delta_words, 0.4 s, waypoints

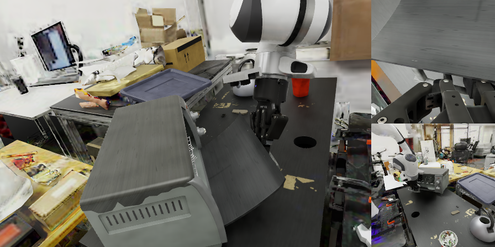R 110 359 461, -30 86 -41, -24 35 91, 22. Camera 468, -10 48 87, 98 20 0

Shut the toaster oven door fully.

R left 78 up 65 near 13 tipaway 5 cw 1 tipright 17 close 1
